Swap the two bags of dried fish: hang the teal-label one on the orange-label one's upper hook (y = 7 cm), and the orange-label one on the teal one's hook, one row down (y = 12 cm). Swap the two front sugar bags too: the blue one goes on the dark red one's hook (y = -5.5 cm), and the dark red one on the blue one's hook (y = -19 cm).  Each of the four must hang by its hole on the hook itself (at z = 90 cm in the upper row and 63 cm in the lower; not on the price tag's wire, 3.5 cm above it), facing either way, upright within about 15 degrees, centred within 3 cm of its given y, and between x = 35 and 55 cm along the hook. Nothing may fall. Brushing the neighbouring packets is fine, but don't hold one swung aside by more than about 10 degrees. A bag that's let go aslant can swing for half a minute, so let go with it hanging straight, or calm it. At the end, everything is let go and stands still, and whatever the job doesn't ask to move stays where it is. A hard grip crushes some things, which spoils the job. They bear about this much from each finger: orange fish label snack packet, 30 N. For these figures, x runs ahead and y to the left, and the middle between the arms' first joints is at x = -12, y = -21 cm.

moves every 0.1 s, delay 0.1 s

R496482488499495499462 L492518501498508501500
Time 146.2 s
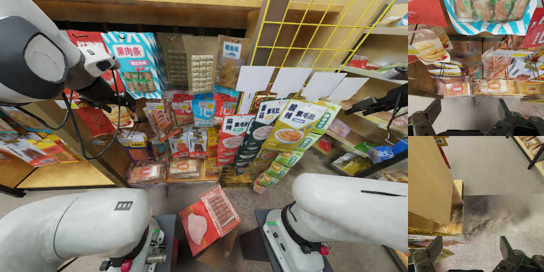C544 R674569365495587548600503505087e596497245 L420566351498587549600498508088e447520201

R492463477498490499462 L485537502497515502500
R489445466497486498463 L478553504495522502500
R488432458497484497480 L474561506495525503500
R488428454498484497500 L474563507494527504500
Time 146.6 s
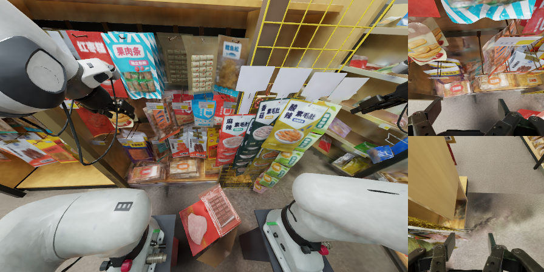C544 R672559359490589545599503515049e595498243 L415578350506589545600498492088e442517204

R487429453498483497500 L474562508494527505500
R487432453497483497500 L473561508494527505500
R488434455497483496500 L472561508494527506500
R489435457496483496500 L471561507494527506500
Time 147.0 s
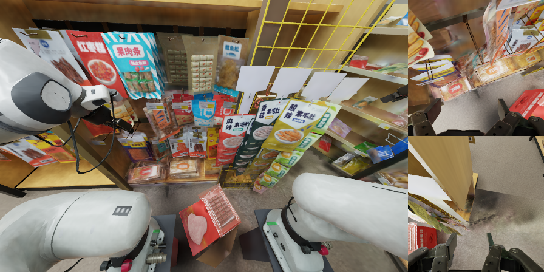C544 R668539346485590541595502531049e594500238 L409597351515591538594499465088e432510214

R489435458496482496500 L469561507494527506500
R485439461496482496500 L469558508495525505500
R482442463496481496500 L469556509497523504500
R473453470496480496500 L475550510502518501500
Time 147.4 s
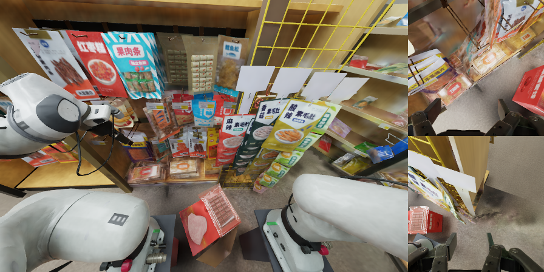C544 R663521334481592535588501547049e595500237 L402615352522593530582499443088e422503228

R465463475496479495500 L481544510506513497500
R456473481496477494500 L490537510512508492500
R448480484497476493500 L496533509516504489500
R442483484497475493500 L500529509518502486500
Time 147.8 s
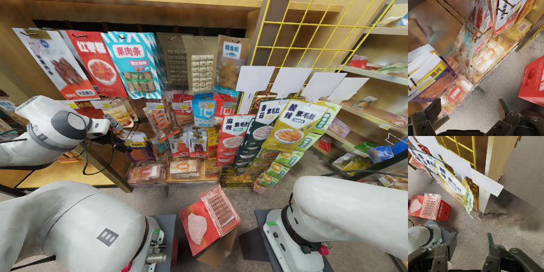C544 R651512329477593527576500565049e596501236 L398629354530589534576499435088e410502240

R440485482498475493500 L505528509520501484500
R440486481498475493500 L510525511522501482500
R441486480498475493500 L514521515524500480500
R442487480498475493500 L515518518526500478500
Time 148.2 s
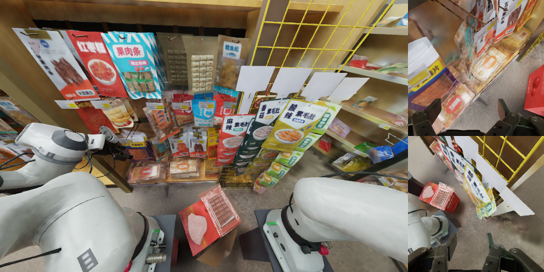C544 R633508326475595518558499581049e596502234 L396641352540580545575499434088e395512239

R442487481498475493500 L514517521527499478500
R442487482499475493500 L511517523527498478500
R442487483499475494500 L509518524527498479500
R441486483499474495500 L507519524526498480500
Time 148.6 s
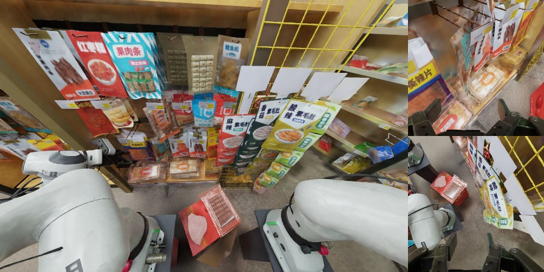C544 R616505323478597510537499593049e597503231 L399650354553561559575498434088e380532229

R440486483499474496500 L507519523526499480500
R438488485499476496500 L506520523526499481500
R438491487499477497500 L505521522526498482500
R436500491499481498500 L507522524525497483500
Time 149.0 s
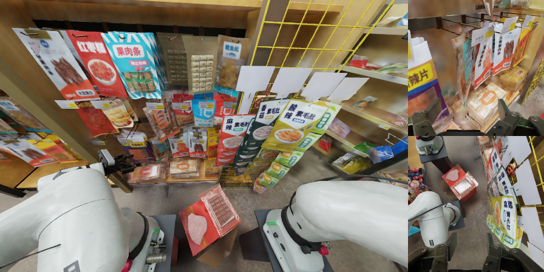C544 R598502320482598503514499599049e597503231 L401659356562537569575497434088e373558221

R435507494499484499500 L509522526524495484500
R434517498499488500500 L512521528524494485500
R432526501499491501500 L513520529524493486500
R431531505500494501500 L514517533523493487500e514587504
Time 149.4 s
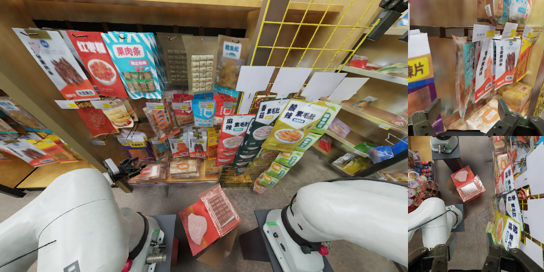C544 R578504320484599499498501600049e596503232 L405668360564515576577497436088e373582219

R431534505501495501500 L514514537521492488500e513578513
R438531502502496501500 L514506544516493491500
R444528500502496502500 L516502548512495494500
R457522498502498502500 L514497543508497496500e486518539
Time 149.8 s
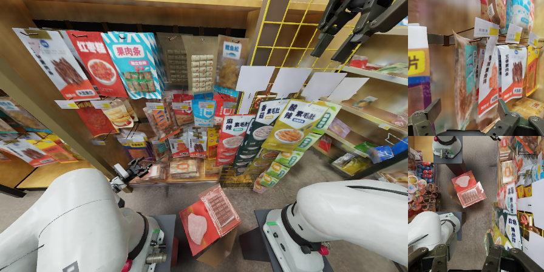C544 R559512323485599497492502600049e594503231 L410673370559496580581498441088e374600223

R468516497502499502500 L511497535505498498500
R480510496502500502500 L504496523503499500500
R488505496502500503500 L498495513502498501500
R493502496502501503500 L495494506502497501500
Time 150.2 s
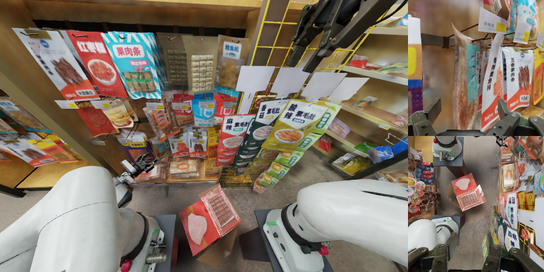C544 R552516323485599496489502599049e594503231 L414674377560493580580498440088e371603232

R495501495502501503500 L495493503502497500500
R495501495502501503500 L496493503502497500500
R495501495502501503500 L497492503503497500500
R496502496502501502500 L497493503502497500500
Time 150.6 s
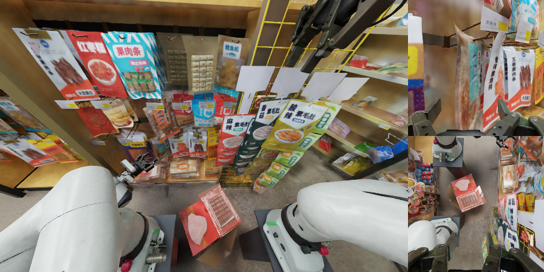C544 R552516323484599497489501599049e594504230 L413674378559492580580499440088e370603232

R498502497 L498493502
R499501498 L500494502
L502496501
L502498501
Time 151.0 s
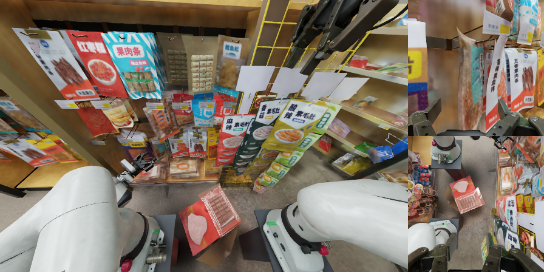C544 R551517322483599499490499600049e594505228 L412672378558491581581500442088e371603232

L502500501
L502500501
L502500501
L502500501
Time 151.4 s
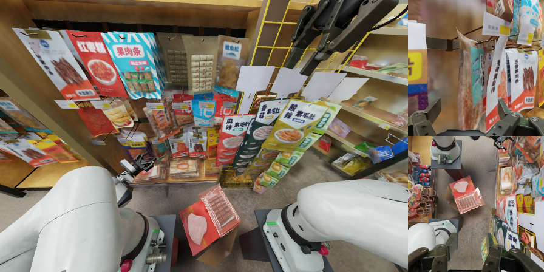C544 R551517322483599499490499600049e594505228 L412672378558492581582500442088e371603231

L502500501
L502500501
L502500501
L502500501
L502500501
L502500501
L502500501
L502500501
L502500501
L502500501
L502500501
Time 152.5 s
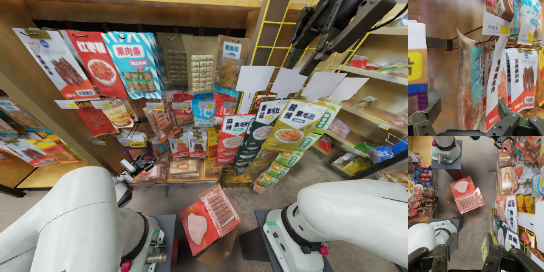C544 R551517322483599498490500600049e594505228 L412672378558492581582500442088e371603231

L502500501
L502500501
L502500501
L502500501
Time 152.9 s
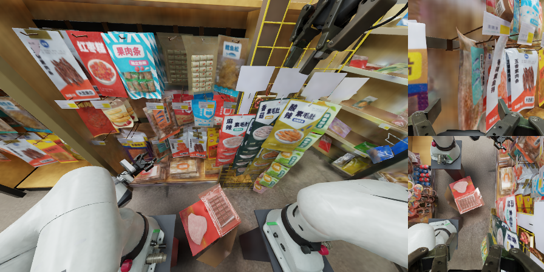C544 R551516322483599499490499600049e594505228 L412672378558492581582500442088e371603231

L502499502
L502499502
L507499509
L512499516
L517499522
L521499527
L522499529500505500489
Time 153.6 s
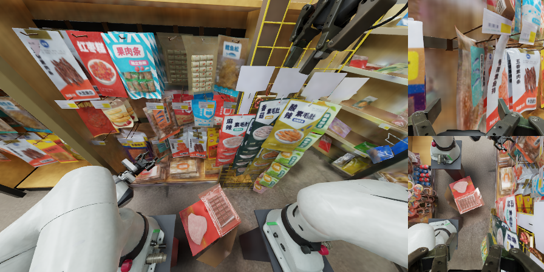C544 R551516322483599499490499600049e594505228 L415672381557491582582500443088e369603235

L520500528500507500489
L518501527500508500472
L517501526500509499483
L516499523500509498466
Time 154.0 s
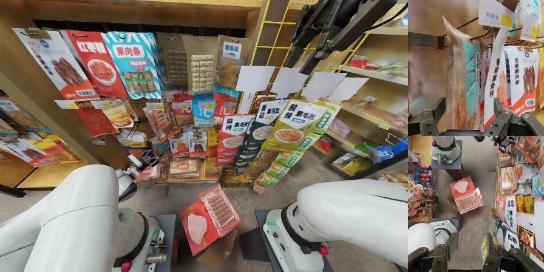C544 R551516322483599499490500600049e594505228 L421673387562493578578502438062e366602244

L516498520500508497482
L512497516500507497484
L510497513500505496500
L505496510499504496460
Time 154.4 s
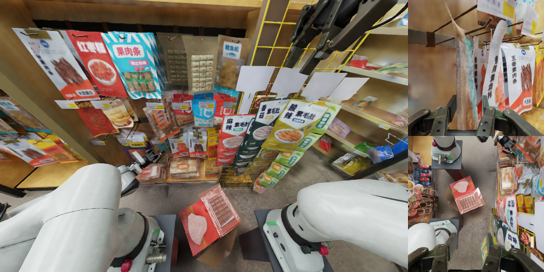C544 R551516322483599498490500600049e594505228 L425673391567493574574503433043e365602252

L503496507499502496460e498497513
L501495506499502496460
L499495505500502497473
L497496504500502498486
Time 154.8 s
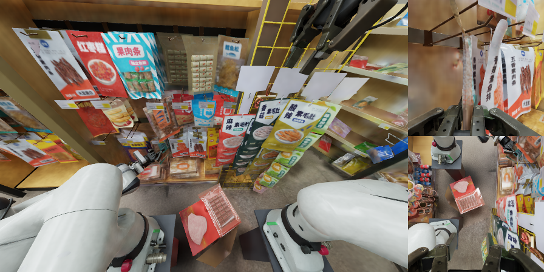C544 R551516322483599498490500600049e594505228 L427673392568492573573501432012e364602254

L497496503500502499488
L497496503500501499488
L497496502499501499488
L497497502
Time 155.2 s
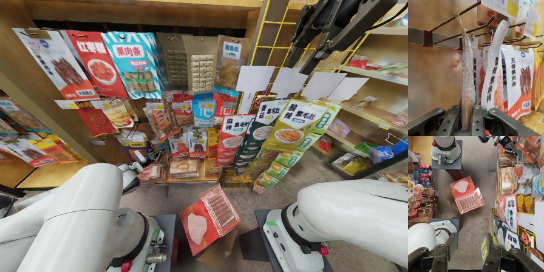C544 R551516322483599498490500600049e594505228 L427673393568491572573500431012e364602255

L496498501
L495499500
L495500498
L495501498
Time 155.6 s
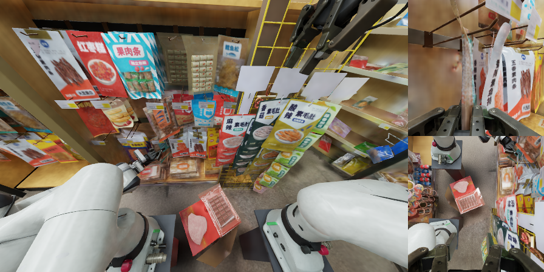C544 R551516322483599498490500600049e594505228 L427672394569490572572499431012e364602256

L495501498
L495501498
L495501498
L496501497
L497501497
L498501497
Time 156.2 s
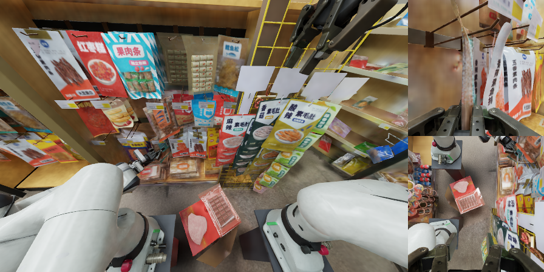C544 R551516322483599498490500600049e594505228 L426672394569491572572499431012e364602256

L498501497
L498500497
L499500497
L500500498
L501500498
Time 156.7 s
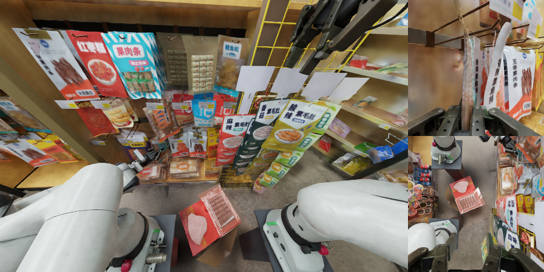C544 R551516322483599498490500600049e594505228 L425672394569491572572500431012e364601256

L502500498
L502499498
L503499499
L503499499
L502498499
L502499500
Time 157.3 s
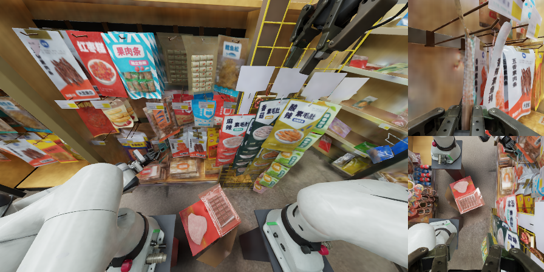C544 R551516322483599498490500600049e594505228 L426672393569491572572499431012e364601256

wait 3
L500499501
L499498502
L501498494499502498490
L503498485497503496490
L506498474495505494490
L507498466494505493490e494477492
L504498472496504495490
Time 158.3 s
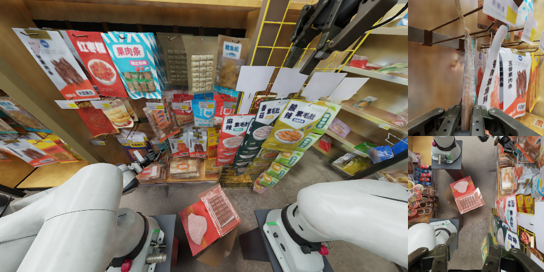C544 R551516322483599498490500600049e594505228 L427672389570490571570493429012e363599254

L502498481497503498490
L503498489499503499490
L504498494
L502499498
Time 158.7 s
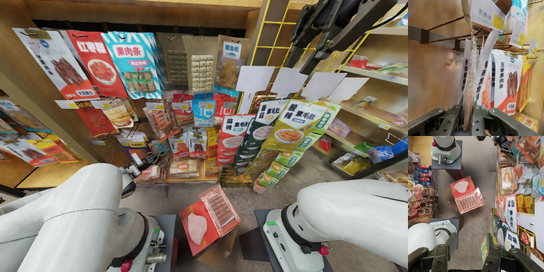C544 R551516322483599498490500600049e594505228 L428672384571491570569491428012e363596253

hold
hold
hold
hold
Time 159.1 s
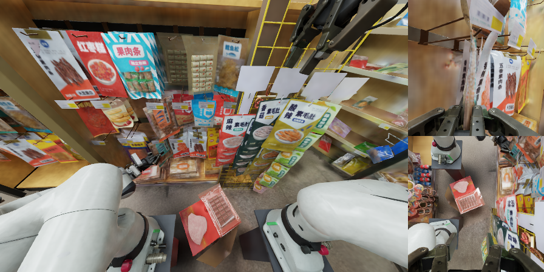C544 R551516322483599498490500600049e594505228 L428671384571490569569490428012e362595253

hold
hold
hold
hold
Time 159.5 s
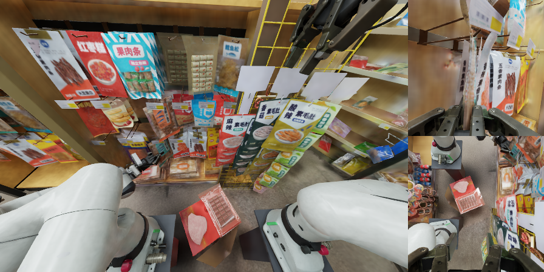C544 R551516322483599498490500600049e594505228 L428671384572490569568490428012e362595253

hold
hold
hold
L500501497496500499490
L501500493493500498490
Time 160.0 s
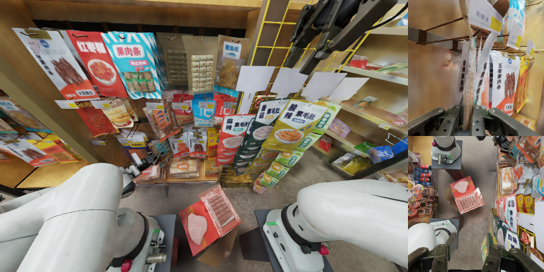C544 R551516322483599498490500600049e594505228 L428671384572490569568490427012e362594254

L501500489493500498490
L501498486495500499490
L501497486496500500490
L500495487
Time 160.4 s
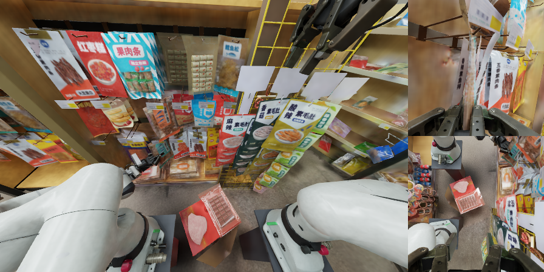C544 R551516322483599498490500600049e594505228 L429672381573492568567485427012e362593254

L499493488
L499491488
L499490487
L499490487
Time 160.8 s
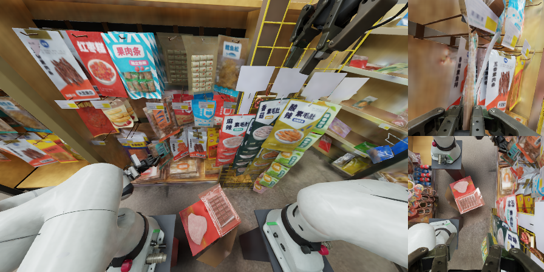C544 R551516322483599498490500600049e594505228 L429672379573493568566484427012e361590253

L499491486
L499493486
L500494481
L500495478
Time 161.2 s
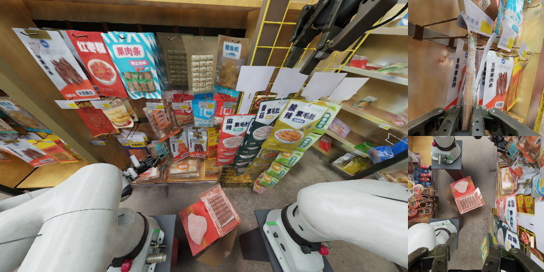C544 R551516322483599498490500600049e594505228 L429671376573493568566483427012e361589250

L499495481
L499494486
L499493491502499502490
L500493494503499502490
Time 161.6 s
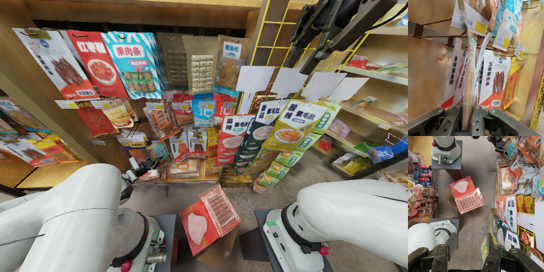C544 R551516322483599498490500600049e594505228 L429671373573493568566482428012e361587248

L500494495503499502490
L500494496503499502490
L500494496502499501490
L499496497
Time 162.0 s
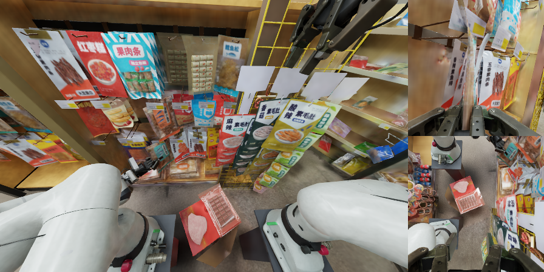C544 R551516322483599498490500600049e594505228 L429670372572493569567483428012e362587247

L499498498
hold
hold
L501502501
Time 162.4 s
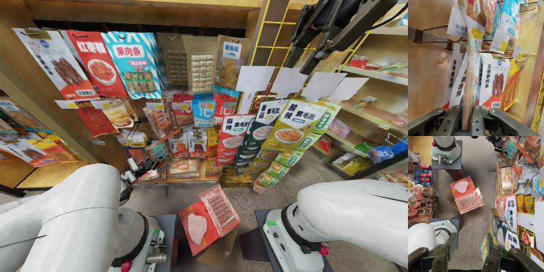C544 R551516322483599498490500600049e594505228 L429669371572492569567484428012e362587245

L501502501
L501502502
L501502502
L500502502
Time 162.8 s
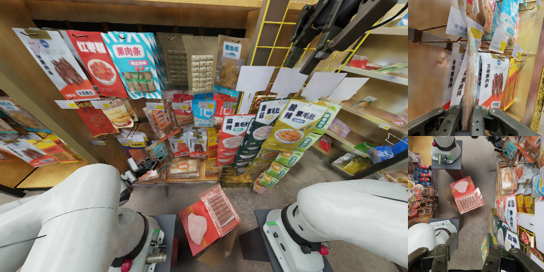C544 R551516322483599498490500600049e594505228 L429669371572492569567484428012e362587245

L501501502
L501501502
hold
hold
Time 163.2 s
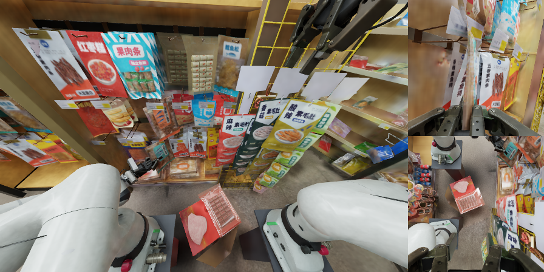C544 R551516322483599498490500600049e594505228 L429669371572493569567484428012e362587246

hold
hold
hold
hold
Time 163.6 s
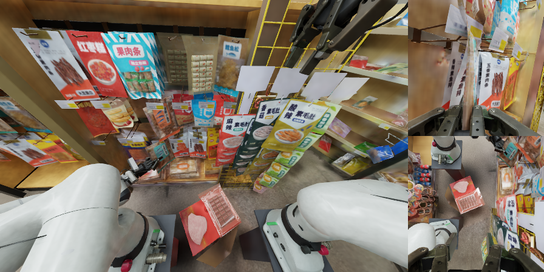C544 R551516322483599498490500600049e594505228 L429669371572493569567484428012e362587246

hold
hold
hold
hold
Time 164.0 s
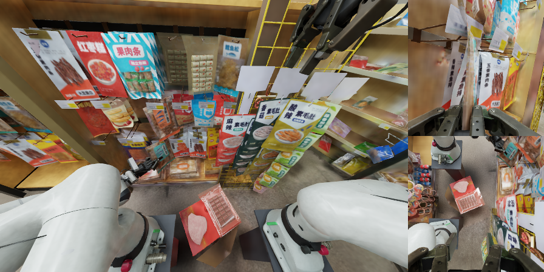C544 R551516322483599498490500600049e594505228 L429669371572493569567484428012e362587246

hold
hold
R481511502 L501499484500500501490
R462522504500500501500 L502497468499499502490
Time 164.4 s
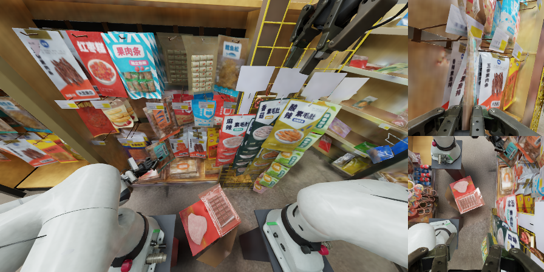C544 R551516322483599498490500600049e594505228 L429669371572493569567484428012e362586245

R444533506 L508489452499504502490
R432541508 L512479440500509503490e505461466
R429544508499501503500 L518460440502516503490e505448472
R429543508499501504500 L521446445502520502490
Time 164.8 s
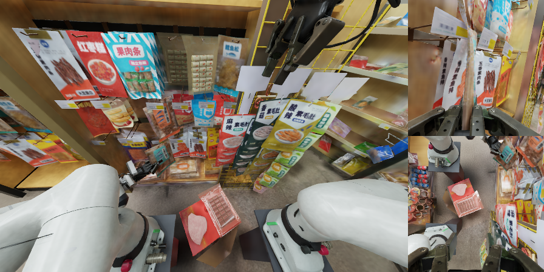C544 R535525323485599499489499599049e592504229 L432667360577494564563485424012e363580240

R431542508499501505500 L524434455502522503490
R431541508499501505500 L527428463503523504490
R432541509498501505500 L530426466503524505490e508428502
R432541510498502505500 L531426466503524505490e512431500
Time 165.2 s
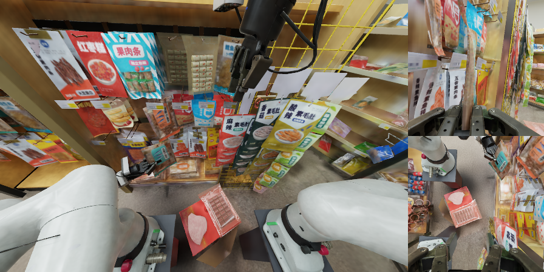C544 R516537325483599500489499599049e589503232 L439647352588492547546490412012e364566237

R433542512498502504500 L530427466503523504490
R434544514498503504500 L528428466503522504490
R435545517498504504500 L525436468503520503490
R436546519498505504500 L522444471502518503490e518458491
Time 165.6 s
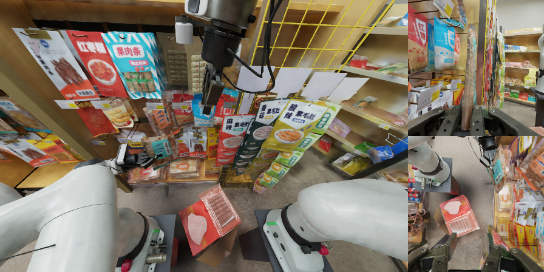C544 R497549328482598500490498600049e585500239 L447625346596494526526496403012e367550238

R437546520497505504500 L517458475501514503490e515470491
R437545521497505503500 L512467480501510502490
R437544522497505503500 L507480486501506500490
R437542524498505502500 L503488489500503499490
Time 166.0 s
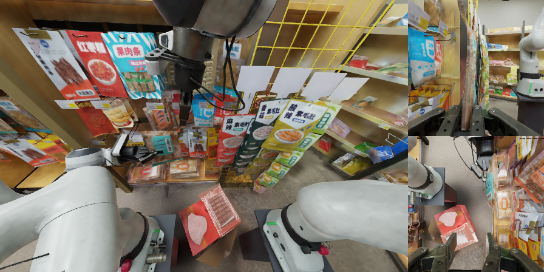C544 R479563331481598500494498600049e580497250 L452614341599497514514498401012e370543237

R443537523498504502500 L501494491
R447532521498504502500 L500495492
R457523518497503503500 L500495493
R466517515497502503500 L500495493
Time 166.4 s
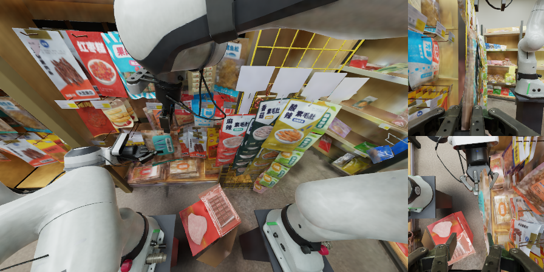C544 R464574336482598502498497600049e575495266 L452613341599497513513498401012e371542236

R477509511497501503500 L500496494
R486503508498501503500 L500498496
R492500506 L500499497
R496498505
